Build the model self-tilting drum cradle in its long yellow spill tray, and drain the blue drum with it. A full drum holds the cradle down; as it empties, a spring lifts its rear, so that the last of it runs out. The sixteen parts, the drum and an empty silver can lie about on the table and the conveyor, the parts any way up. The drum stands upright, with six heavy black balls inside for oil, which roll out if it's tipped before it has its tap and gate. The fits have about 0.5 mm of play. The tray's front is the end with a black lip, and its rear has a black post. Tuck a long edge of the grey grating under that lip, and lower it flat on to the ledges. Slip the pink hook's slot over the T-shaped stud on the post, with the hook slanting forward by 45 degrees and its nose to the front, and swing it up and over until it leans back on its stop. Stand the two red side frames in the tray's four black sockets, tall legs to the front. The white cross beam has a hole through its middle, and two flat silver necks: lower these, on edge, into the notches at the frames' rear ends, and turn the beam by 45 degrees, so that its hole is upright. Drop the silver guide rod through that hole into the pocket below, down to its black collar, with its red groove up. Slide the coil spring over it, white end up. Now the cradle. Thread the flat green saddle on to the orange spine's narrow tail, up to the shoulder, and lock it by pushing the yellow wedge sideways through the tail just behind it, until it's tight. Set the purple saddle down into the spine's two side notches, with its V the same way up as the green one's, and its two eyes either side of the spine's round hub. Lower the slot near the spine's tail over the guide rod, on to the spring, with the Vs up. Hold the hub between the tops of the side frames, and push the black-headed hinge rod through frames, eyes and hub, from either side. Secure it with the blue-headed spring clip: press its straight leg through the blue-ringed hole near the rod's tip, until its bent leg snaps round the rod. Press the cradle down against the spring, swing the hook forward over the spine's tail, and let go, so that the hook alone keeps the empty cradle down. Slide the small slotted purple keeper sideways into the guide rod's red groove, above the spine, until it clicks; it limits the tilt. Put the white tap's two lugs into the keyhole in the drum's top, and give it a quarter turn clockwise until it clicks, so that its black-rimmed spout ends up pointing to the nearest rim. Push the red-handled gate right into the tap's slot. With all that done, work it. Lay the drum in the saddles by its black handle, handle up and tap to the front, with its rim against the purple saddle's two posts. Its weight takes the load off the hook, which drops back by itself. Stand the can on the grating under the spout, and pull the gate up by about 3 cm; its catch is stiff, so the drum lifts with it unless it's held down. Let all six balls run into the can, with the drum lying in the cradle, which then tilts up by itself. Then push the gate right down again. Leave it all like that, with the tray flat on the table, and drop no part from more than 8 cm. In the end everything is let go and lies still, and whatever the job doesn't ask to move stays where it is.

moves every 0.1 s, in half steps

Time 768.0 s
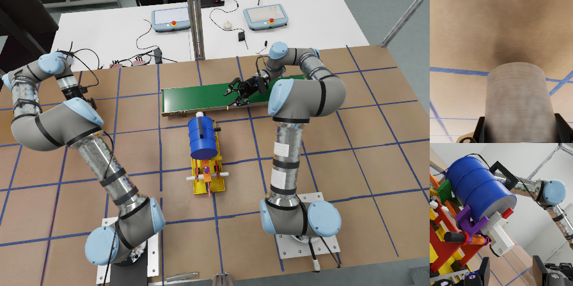C565 R512705403417498445462429559048 L336732390525571434594499534071

R570462539500516500500
R540478521500508500500
R519488510
R509492505
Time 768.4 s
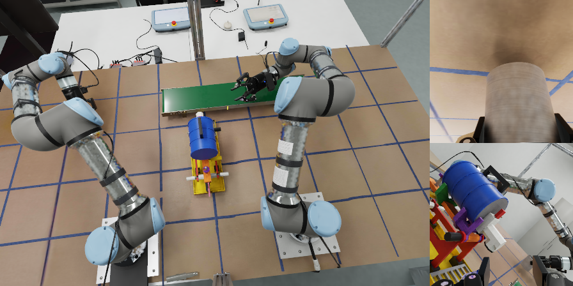C565 R518702407414498449465429561048 L336732390525571434594499534071

R504494502
R502496500
hold
hold
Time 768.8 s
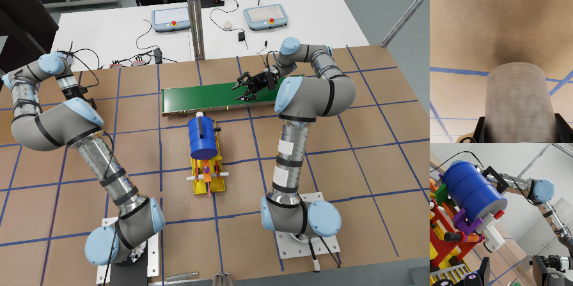C565 R519702407414498449466429561048 L336732390525571434594499534071

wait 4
L529492508500502498490
L609470528501510494490
L724440544501522488490
L711440540503520490490
L808412536502530484490
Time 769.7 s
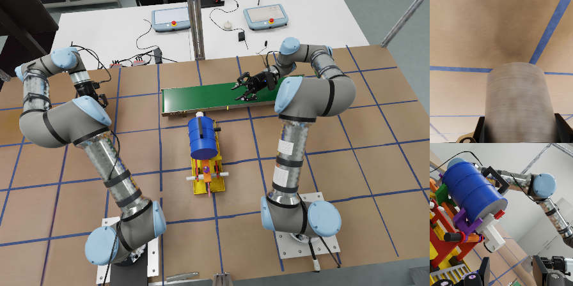C565 R519702407414498449465429561048 L355728394523570433596496528071

L741430522501524488490
L826408502502532484490
L755426495501526488490
L823406466500532484490
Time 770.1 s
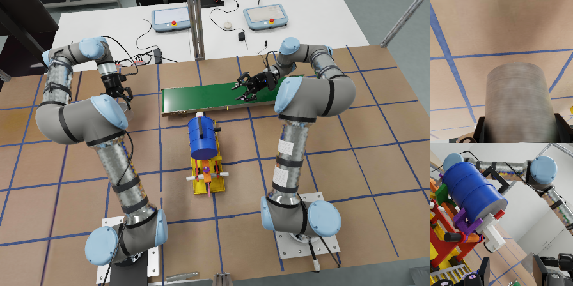C565 R518702407414498449465429561048 L389718396519570431598490517071

L748428466500526488490
L790414437498530486490
L716434446498522488490
L729430428498524488490
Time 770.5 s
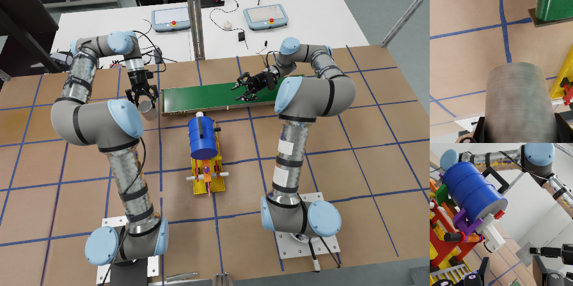C565 R518702407414498449465429561048 L421709391515568428599484506071

L690440431497520490490
L640456445499514492490
L589470463499510496490
L549482478
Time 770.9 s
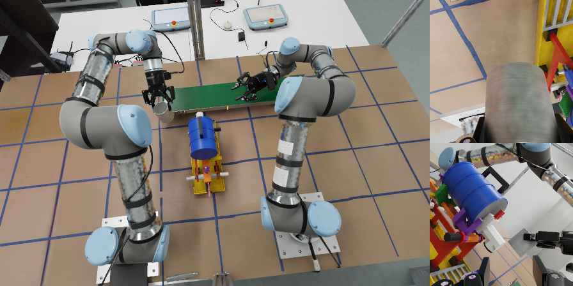C565 R518702407414498449465429561048 L439703384513567427598481499071

L524490489
L513494494
L506496497
L502498498
